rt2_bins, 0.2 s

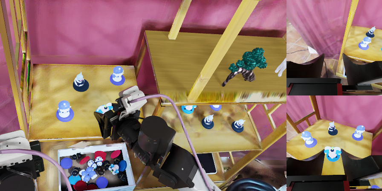R 331 82 487, 87 49 -10, 49 -87 0, 48. L 222 300 515, 96 25 -10, 26 -97 0, 57. Camera -93 195 1158, 55 -26 -79, -15 -96 22

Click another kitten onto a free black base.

0 124 123 144 135 123 128 45 128 128 128 128 128 128 86
